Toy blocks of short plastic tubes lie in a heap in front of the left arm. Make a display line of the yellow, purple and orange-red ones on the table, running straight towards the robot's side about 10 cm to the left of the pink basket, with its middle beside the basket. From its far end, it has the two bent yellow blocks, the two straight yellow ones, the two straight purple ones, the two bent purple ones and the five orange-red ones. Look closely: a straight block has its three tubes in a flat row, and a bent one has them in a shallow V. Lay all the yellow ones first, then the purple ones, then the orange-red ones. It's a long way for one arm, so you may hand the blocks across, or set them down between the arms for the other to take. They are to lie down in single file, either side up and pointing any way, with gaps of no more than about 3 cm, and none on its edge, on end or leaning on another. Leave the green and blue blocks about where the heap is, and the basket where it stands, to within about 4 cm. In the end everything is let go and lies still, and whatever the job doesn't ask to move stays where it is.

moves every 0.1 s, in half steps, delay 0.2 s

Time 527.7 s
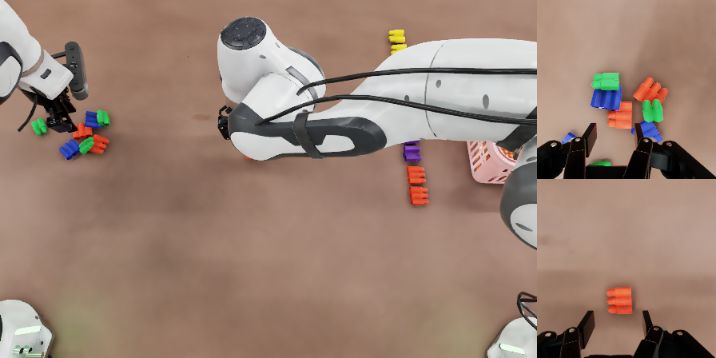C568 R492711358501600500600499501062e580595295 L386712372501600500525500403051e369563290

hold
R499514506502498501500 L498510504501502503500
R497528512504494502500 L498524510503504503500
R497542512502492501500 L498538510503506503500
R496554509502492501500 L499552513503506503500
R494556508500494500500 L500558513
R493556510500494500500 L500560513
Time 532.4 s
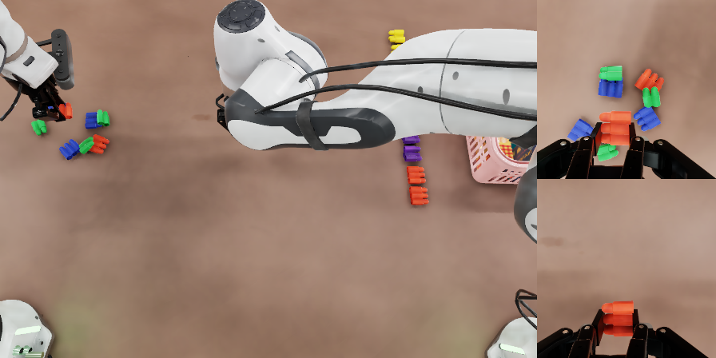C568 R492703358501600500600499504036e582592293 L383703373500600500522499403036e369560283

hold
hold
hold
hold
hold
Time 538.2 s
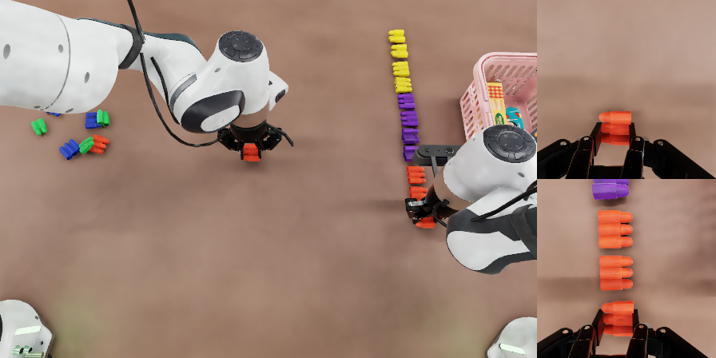C568 R587722318500600500600500501036e619559267 L490720355501600498600499501036e410585302

R502504505 L506514507
L504502502
hold
R497496503 L496498498
R497496503 L496498498
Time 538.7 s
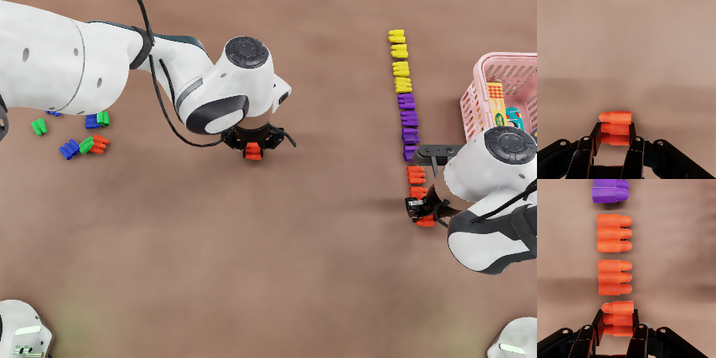C568 R587723318500600500600500502036e618559268 L492723357500600500600500500036e411587303

L496498498
L496498498
L496498498
L496498498
L496498498
L496498498
L496498498
L496498498
L496498498
L496498498
L496498498
L496498498
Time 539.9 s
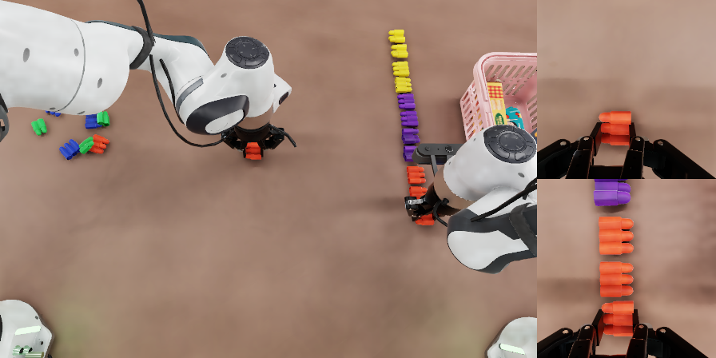C568 R587722319500600500600500501036e618559268 L492723357500600500600500500036e411587303

L496498498
L496498498
R498498499500500500515 L496498498500500500515
R498498499500500500515 L496498498500500500515
R499498497500500500515 L496498498500500500515
R499498497500500500508 L496496498500500500509
L498496499
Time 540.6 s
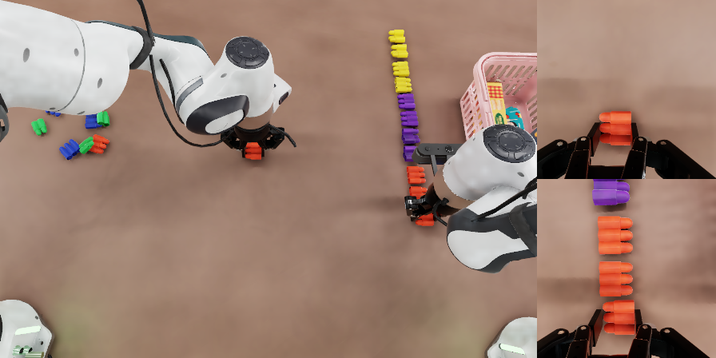C568 R587722319500600500600500501051e618559268 L491723357500600500600500501051e411587303

L500494500
L500494500
hold
hold
hold
hold
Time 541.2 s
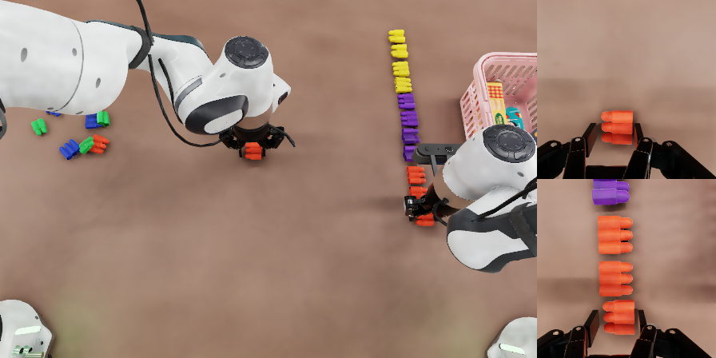C568 R587722319500600500600500501051e619559267 L491722357500600500600500500051e411586303

R500476500 L501482498
R500452500 L503462499
R489430506 L494438499
R474412512 L484422497
R451424521501502503511 L458428496496502500509
R433442526500502504511 L439442494495504502509
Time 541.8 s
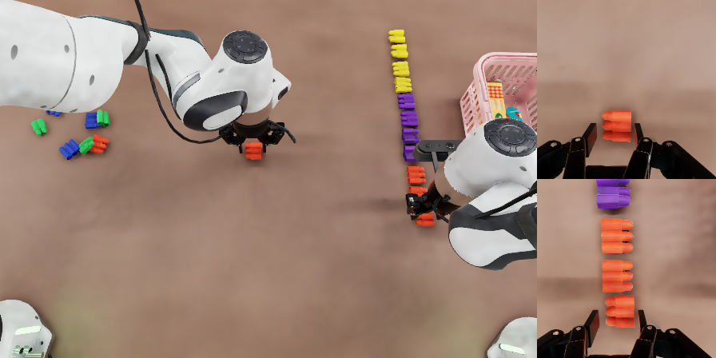C568 R586716319502600500600498502051e621558262 L491717358500600502600500501051e409584301

R418470530498502504510 L422464492493506501509
R409492530496502505500 L416480490493508501500
R404506535494502504500 L417490488492508498500
R403518539492502503500 L424494489493510497500
R402526540490502502500 L430494490494510495500
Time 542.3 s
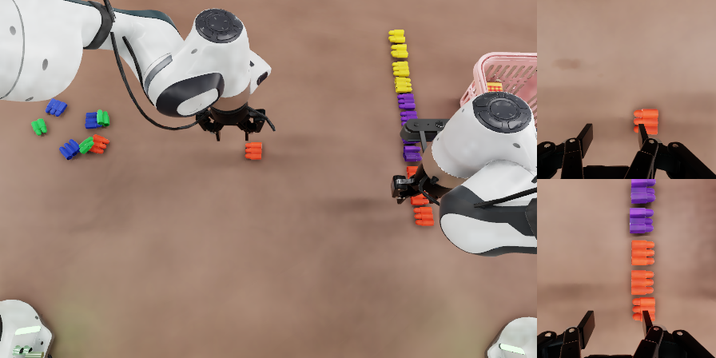C568 R573704325501600502600499502062e622557257 L475709360497600503600503497060e401575298

R401530542491502500500 L432494490494510495500
R402532545491502500500 L434492491494510493500
R402532545491500500500 L433490493494510493500
R404532546491500500500 L433490493494510493500
R403530548492500498500 L432490495494510493500
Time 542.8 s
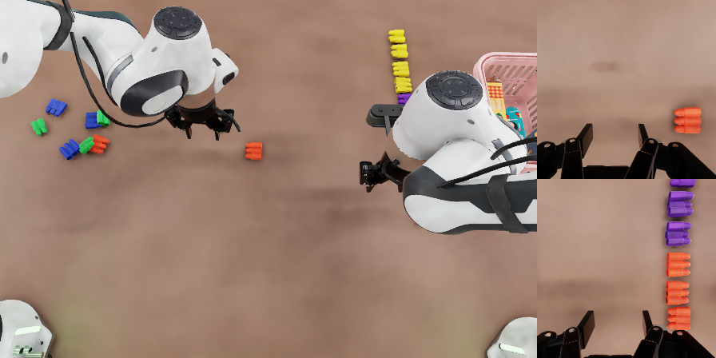C568 R558704330500600500600500500062e616559265 L461710361497600502600503491060e394571295

R405532548492500498500 L434490496494512493500
R403532548494500499500 L433490497496512494500
R403534548494500499500 L435490498496512494500
R403534548494500499500 L435488498496510494500
R403536548492498498500 L436488499496510494500
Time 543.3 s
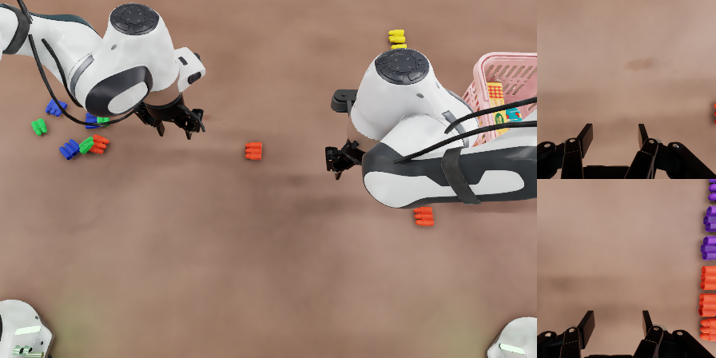C568 R542703337500600498600500500062e609564274 L445710362497600501599503484060e388568293

R403536548491498500500 L435488503497510492500
R404538550493500501500 L435488503497512492500
R404540550494500499500 L434488505499512493500
R405540548494500499500 L433488506498510495500
R403542548494500499500 L433488506498510495500
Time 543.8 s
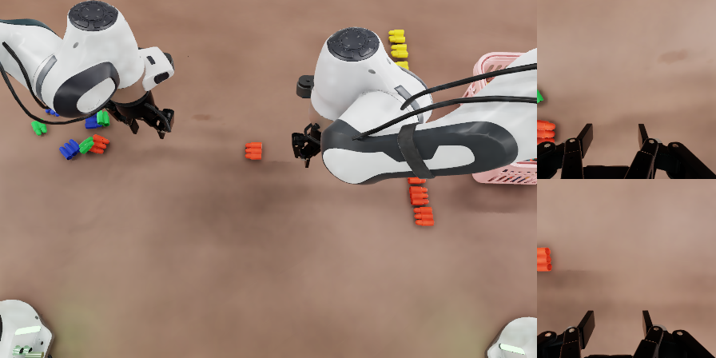C568 R526703343500600496600500500062e602570282 L429710363498600500597502477060e383565290

R402542549494500499500 L432488508498510495500
R404544550494500499500 L431488510499508493500
R403546552494498499500 L431490510499508493500
R408548552 L436490510501508494500
R430550542 L458490509501506494500
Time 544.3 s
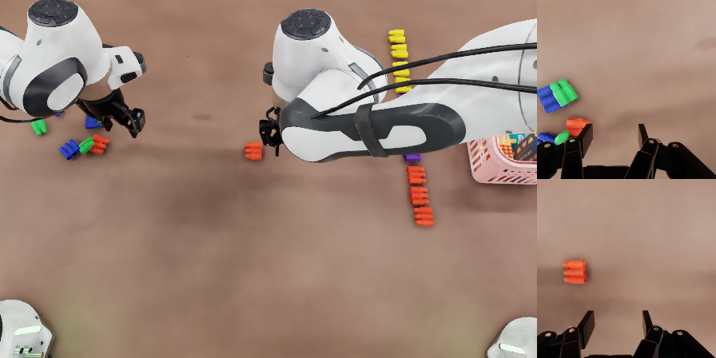C568 R510702350500600494600500500062e594578289 L414710364497600499596502471060e379563287

R438552539 L467492509501504494500
R448552536 L476492509501502494500
R454550534 L478494510501502494500
R457550531 L480494510499502493500
R469550523 L490492508499502493500
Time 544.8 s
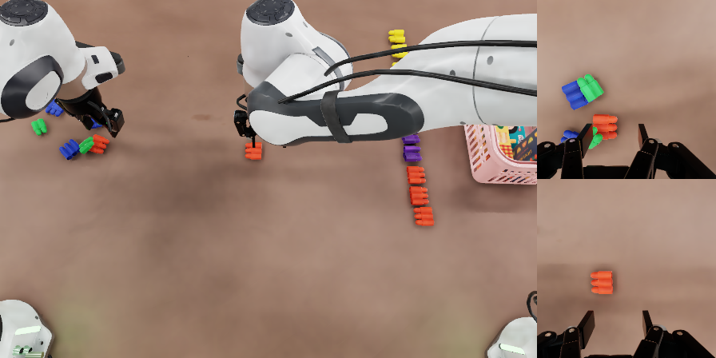C568 R498703355500600493600501501062e587587294 L404710365497600500595503468060e376562286

R475554521 L494494508501502494500
R480556519 L498496510501502494500
R482558520 L498498510501500494500
R482558520 L496500509
R482558520 L495502511
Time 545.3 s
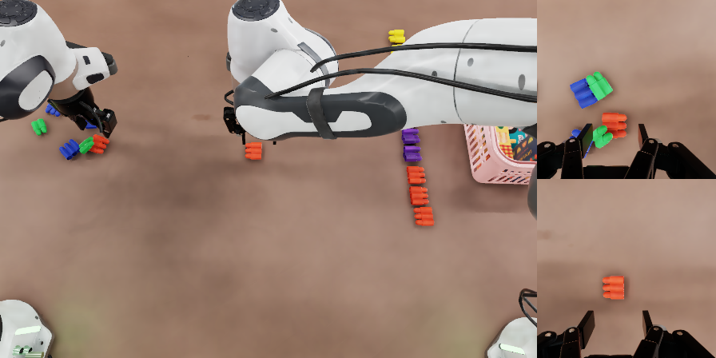C568 R495704356499600492600501501062e585591296 L401711365498600499594502467060e375562286

R483558518 L495504511
R487556518 L499502511
R491552515 L503500512
R496550514 L508500512
R497548512 L509498513
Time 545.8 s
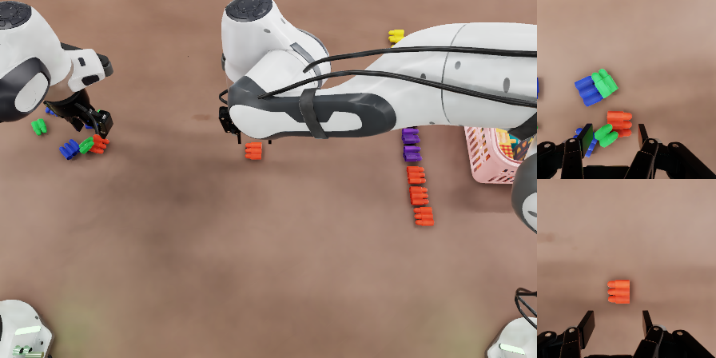C568 R492706357499600492600501501062e583595297 L399712364498600500594502467060e375562286

R498546510 L509498513
R498544510 L509498513
R497534507 L508498512
R496520505 L506500511
R497506503 L507500510
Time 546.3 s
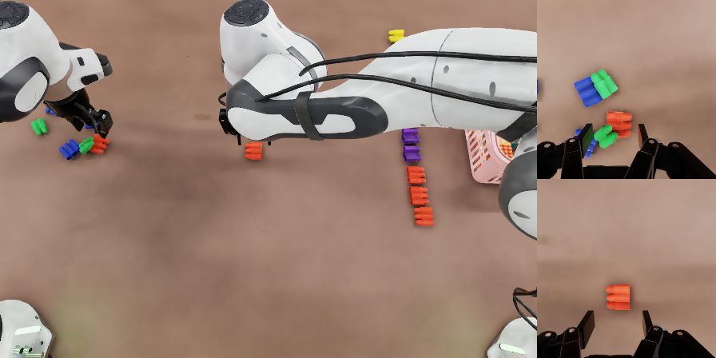C568 R492711358501600492600499500062e581597298 L399712365499600500594501467060e375562286

R499494502 L505500509
R500490500 L506502507
R503492499 L505504504
R504494495 L504504502
R507496494 L503506499
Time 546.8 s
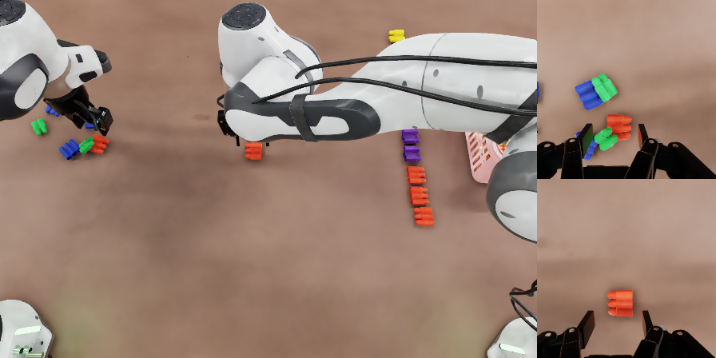C568 R491712359500600492600500500062e580600298 L400711366500600501594500467060e375562287

R507496494 L503504499
R507496494 L502504496
R507496494 L501500498
R507498494
R506500496
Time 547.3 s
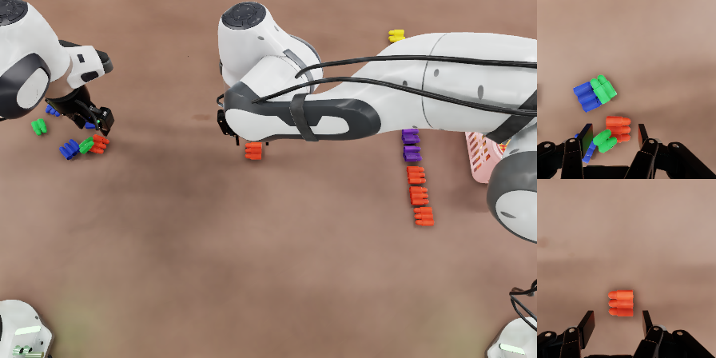C568 R491712359500600492600500501062e580600298 L400712366500600500594499467060e375563288

R503500497
hold
hold
hold
hold
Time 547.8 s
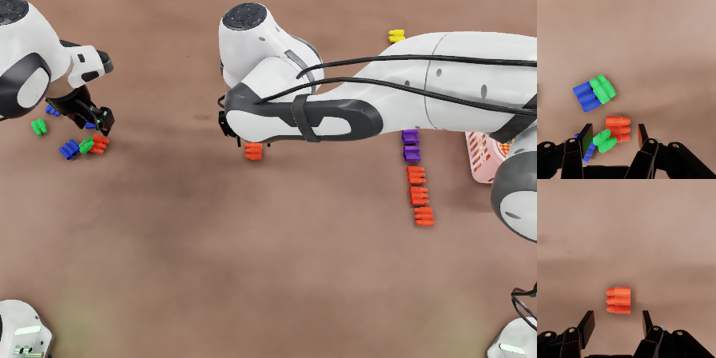C568 R492711359501600492600499501062e581599298 L400712366500600500594500467060e375563288

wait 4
R497514503500504500500 L498512504502502501500
R494528508 L498526510504504502500
R495542506502506501500 L498540510
R491554505 L499554513
R491558500 L499558511
R489554499 L497556512
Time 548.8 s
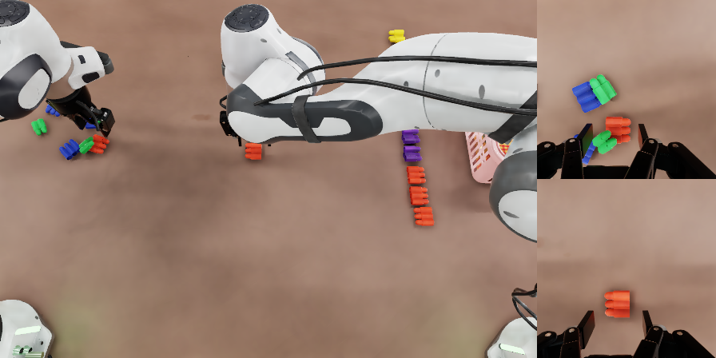C568 R493714360500600493600500501062e581600298 L400714366501600500594499467060e375564289

R490544498498504499500 L499548506
R491534496 L499538502502502501500
R490524498 L501526503
R487516499 L500516504
R487510500 L500512509
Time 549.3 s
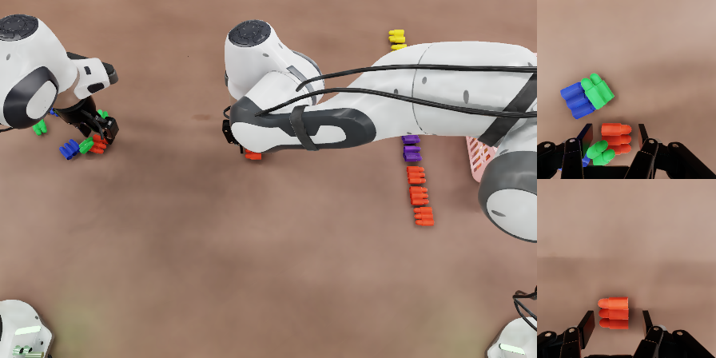C568 R493721359500600492600500501062e580602299 L400721365501600498594499466060e376566294

R487510500 L500510509
R487510500 L500510509
R487510500 L500510509
R488508503 L499510506
R491504505 L498508504
R495502506498502499460 L498506504500500500460
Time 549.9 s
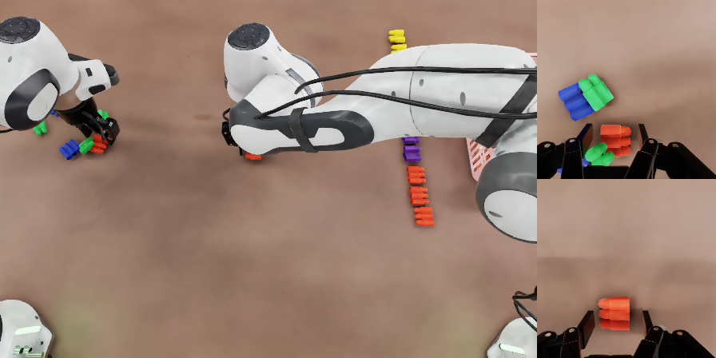C568 R492722358500600492600500500062e579604300 L400722366500600500594499466060e376567295

R500500504498502499460 L497502503500500500460
R504498502499500497460 L499498502500500500460
R505498498499500497460 L502498501500500500460
R506498496499500497464 L503498499500500500464
R504498495498500499464 L503498499500500500464
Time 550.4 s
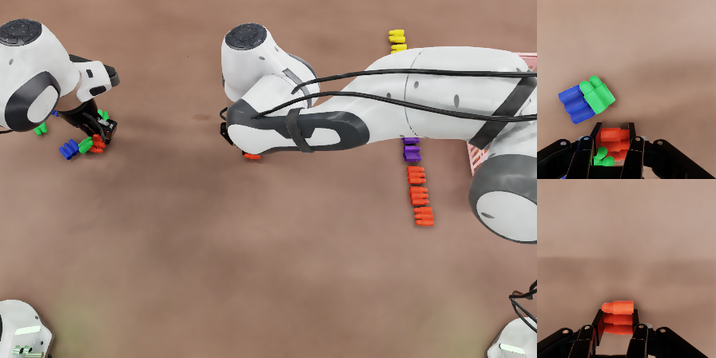C568 R491723359500600492600500499036e578605300 L399723366500600500594500466036e375567296

R504498495498500499464 L501498498500500500464
R502498496
R502498496
hold
hold
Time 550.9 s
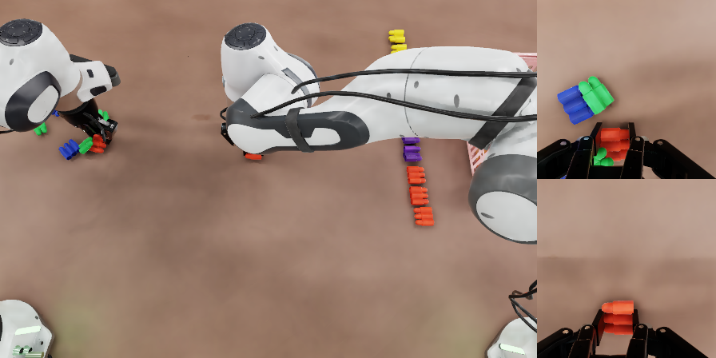C568 R491723359500600491600499499036e578605300 L400723366500600500594500466036e375567296

R501488498 L512498499
R501480498 L522496499
R501462498 L534482503
R501444498 L540468503
R502424496 L530436501
R503408495 L519408498
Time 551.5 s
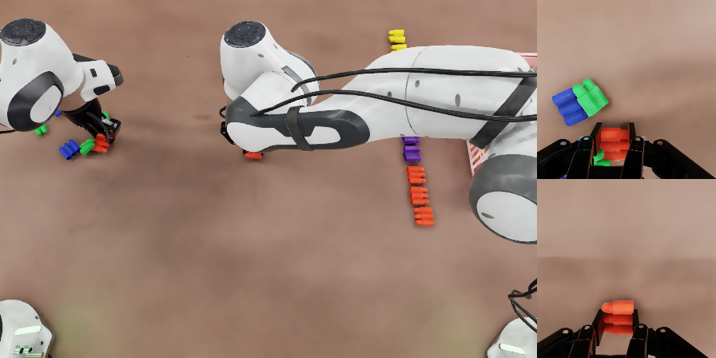C568 R491720359501600492600499499036e579604299 L404722367501600501594499466036e376567295

R502402490 L506386492
R503400488 L501374487
R501430487 L499402482
R501460487 L500436480
R500486487 L501470478
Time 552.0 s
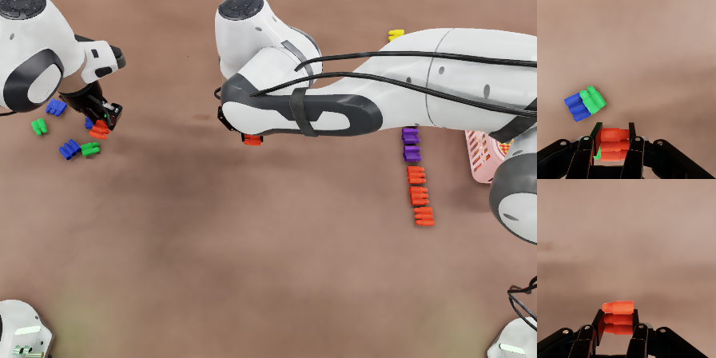C568 R491704360501600493600499499036e581598297 L406706369498600501594502466036e376563288

R500500487 L502492477494502495490
R500502487 L503500475494502495490
R501502487 L503498479495500496490
R502500492 L503494488
R502498496 L503490493
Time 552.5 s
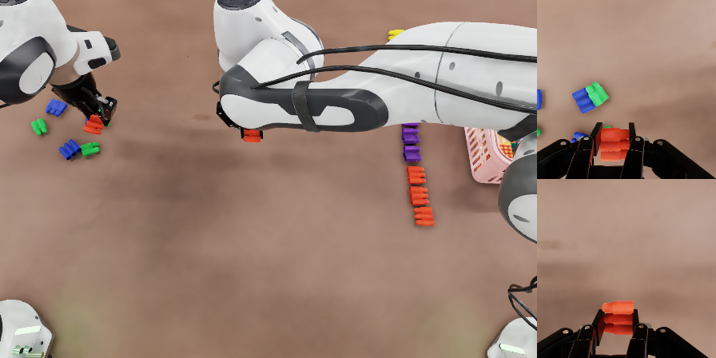C568 R491703359501600492600499499036e581596297 L406704368499600500594501465036e376561283

R502496501 L502490496
R503494503 L501492498
R501494503 L501496498
R502496501
hold
